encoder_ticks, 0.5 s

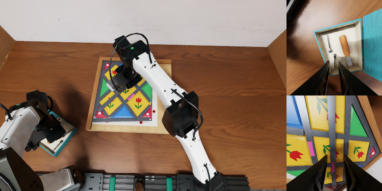R joints 37 143 143 -79 -11 -101, 409 78 121, 4 28 -96, 67 70 23, 37. L joints 23 84 47 -57 -6 -110, 184 359 61, -10 10 -99, 71 71 0, 20. Camera 48 -1 751, 43 -1 -90, 1 -100 2
2469,3670,3677,1146,1918,903,37,2314,2999,2583,1401,1974,793,20

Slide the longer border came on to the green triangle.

2476,3687,3664,1149,1917,899,38,2314,2999,2584,1401,1974,793,20
